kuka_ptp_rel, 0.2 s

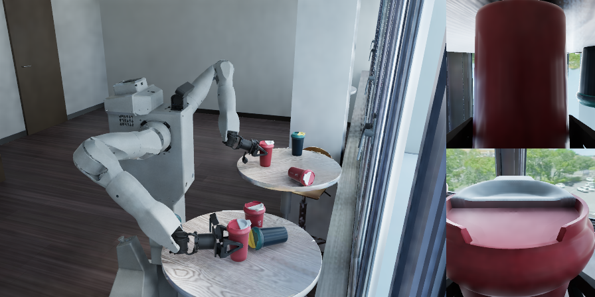R joints -25 -108 65 102 -100 39 26, 500 -600 75, 94 34 -3, 34 -94 1, 78. L joints -34 137 3 -141 -64 47 60, 494 311 84, 91 22 -34, -23 97 0, 76. Torso joints -259. Base. Head 0 32. Camera 702 -1800 871, -20 92 -34, 98 21 0

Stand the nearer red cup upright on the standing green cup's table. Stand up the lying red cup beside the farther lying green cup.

R: PTP_REL {A1 -0.68, A2 0.23, A3 0.15, A4 -0.16, A5 0.02, A6 0.00, A7 0.00}
R: GRIP(90.0)
L: PTP_REL {A1 -0.12, A2 -3.60, A3 1.65, A4 0.16, A5 -3.92, A6 -3.46, A7 1.60}
L: GRIP(90.0)
